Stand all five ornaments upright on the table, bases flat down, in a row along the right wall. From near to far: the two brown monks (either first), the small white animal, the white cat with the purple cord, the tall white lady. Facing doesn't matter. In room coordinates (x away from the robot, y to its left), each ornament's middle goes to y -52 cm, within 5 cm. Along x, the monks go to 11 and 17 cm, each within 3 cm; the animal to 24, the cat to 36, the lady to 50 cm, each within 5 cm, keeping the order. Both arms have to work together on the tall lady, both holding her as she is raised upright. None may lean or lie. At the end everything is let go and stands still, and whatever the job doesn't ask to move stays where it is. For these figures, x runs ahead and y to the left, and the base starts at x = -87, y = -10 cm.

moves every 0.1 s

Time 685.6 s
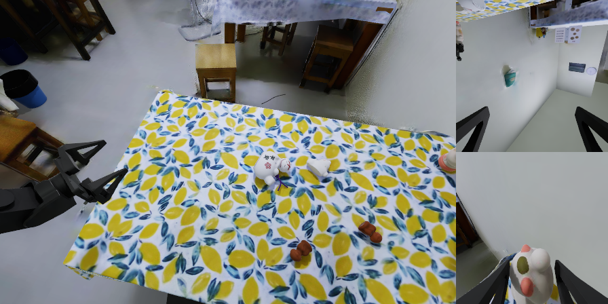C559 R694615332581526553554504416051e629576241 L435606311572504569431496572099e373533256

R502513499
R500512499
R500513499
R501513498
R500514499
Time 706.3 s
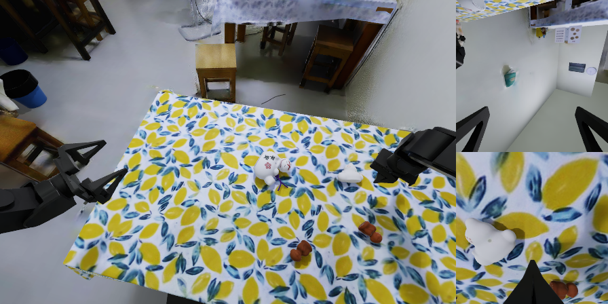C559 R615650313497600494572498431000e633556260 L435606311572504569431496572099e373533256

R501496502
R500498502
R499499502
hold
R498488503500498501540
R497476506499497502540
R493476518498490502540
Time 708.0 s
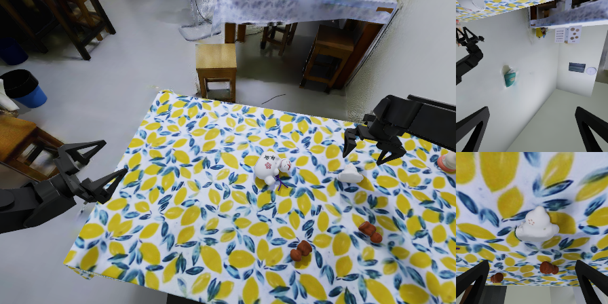C559 R603642327490594468597502476099e622551281 L435606311572504569431496572099e373533256

R500508505496492498500
R503508499494490499500
R503510498494489499500e484498517
R501508501497493498500e487495516
R503505502498495497500
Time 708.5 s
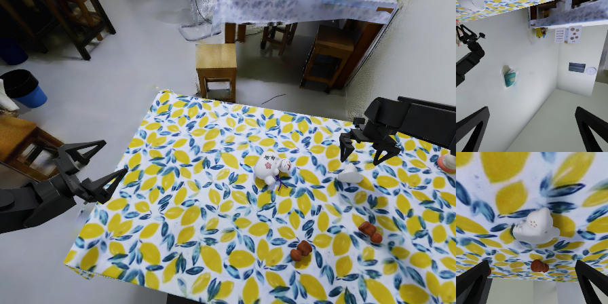C559 R603644326494591460600502491099e618550286 L435606311572504569431496572099e373533256

R503505499497494498500
R502506499498496498500
R501504502
R500503502
R500503502
R500503502
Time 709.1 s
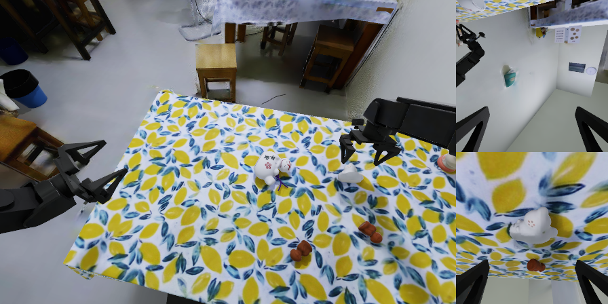C559 R604645325496591458600502495099e617550286 L435606311572504569431496572099e373533256

R500503502
R499502502
R499501502
hold
hold
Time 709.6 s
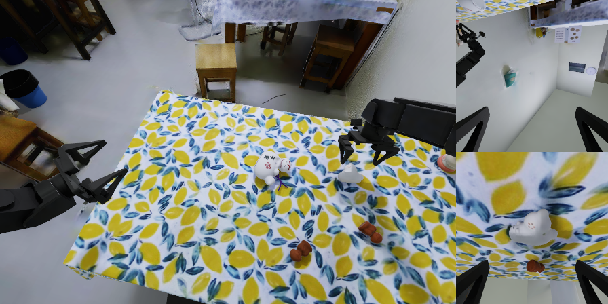C559 R604645326497591458600501495099e616551287 L435606311572504569431496572099e373533256

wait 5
R501509498
R501517495
R501525491
R501529485
R501526485
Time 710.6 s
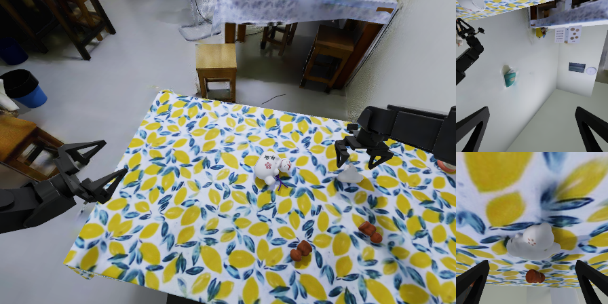C559 R604652325498591459600501496099e614554288 L435606311572504569431496572099e373533256

R501519489
R501515491e493505503
R501514491e494504503
R502511491
R501509496
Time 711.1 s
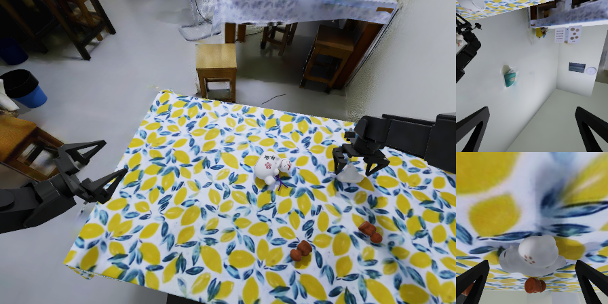C559 R604658323498591459600500496099e611557289 L435606311572504569431496572099e373533256

R500509495
R500511492
R500512490
R500509492
R499506494
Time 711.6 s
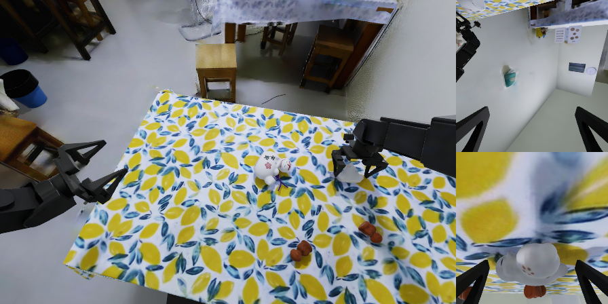C559 R604661322498591459600500495099e610558289 L435606311572504569431496572099e373533256

R499504495
R499504495
R499504495
R499504495
R499504496
R499502497
hold
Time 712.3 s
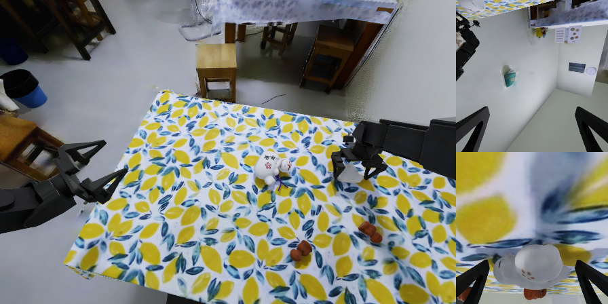C559 R604662320498591458600500495099e610559288 L435606311572504569431496572099e373533256

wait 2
R500500500500500500494
R500500500500500500494
R500500500500500500488
R500500500500500500488
R501500500500500500488
